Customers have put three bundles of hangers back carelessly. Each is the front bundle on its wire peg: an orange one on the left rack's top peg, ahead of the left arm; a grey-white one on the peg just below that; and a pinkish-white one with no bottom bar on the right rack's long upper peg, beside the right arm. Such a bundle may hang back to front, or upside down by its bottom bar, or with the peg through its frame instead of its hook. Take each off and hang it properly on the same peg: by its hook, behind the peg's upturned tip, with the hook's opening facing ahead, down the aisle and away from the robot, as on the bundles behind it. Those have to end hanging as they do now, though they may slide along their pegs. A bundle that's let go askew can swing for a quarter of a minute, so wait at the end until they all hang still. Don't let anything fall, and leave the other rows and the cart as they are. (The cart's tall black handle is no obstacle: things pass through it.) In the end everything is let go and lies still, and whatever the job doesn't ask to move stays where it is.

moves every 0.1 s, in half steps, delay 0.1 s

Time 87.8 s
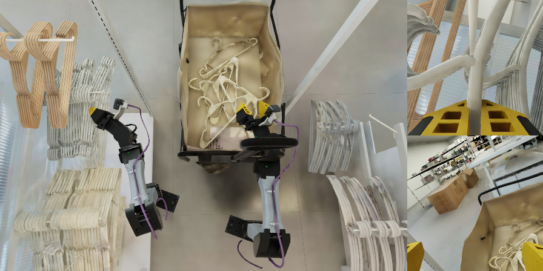C574 R545737347474498596586544525079 L395746345422485560500597524004

L495552529494490500497
L494580519489492499497
L495588504489492497497
L497598499487494498497
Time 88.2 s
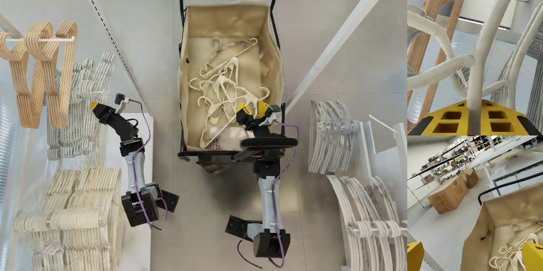C574 R545737347474498596586544525079 L395750351421484559499597526004

L497594497486494496497
L498584494487494498497
L497578497482494497497
L497578497477494495497
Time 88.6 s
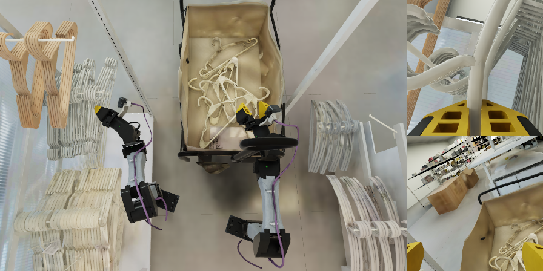C574 R545737347474498596586544525079 L395758350421485560500597525004

L495544497486494496497
L492514496497496497497
L492512496
L495514497
L495516497497496497497
L495516497497496497497
L495516497497496497497
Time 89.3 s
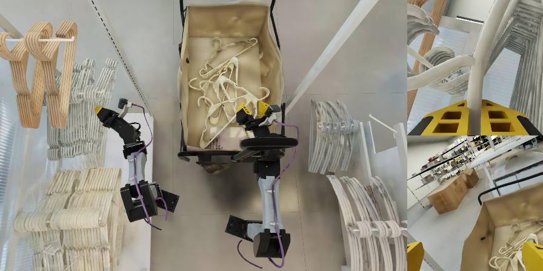C574 R545737347474498596586544525079 L395760350421485560500597524004

L495518497494496496497
L495520497494496496497
L495520497494496496497
L495520497494496496497
L495520497494496496497
L495520497494496496497
L495520497494496496497
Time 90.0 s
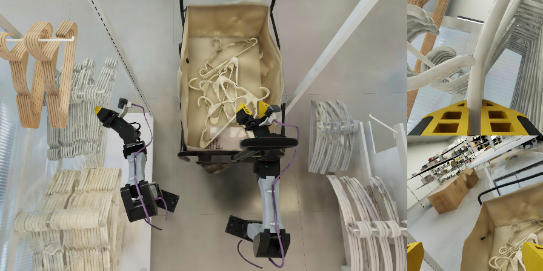C574 R545737347474498596586544525079 L395759350421484559500597526004

L496518499493496498497
L496518499493496498497
L496518499493496498497
L496518499493496498497
L498518501493498498497
L497528503486498496497
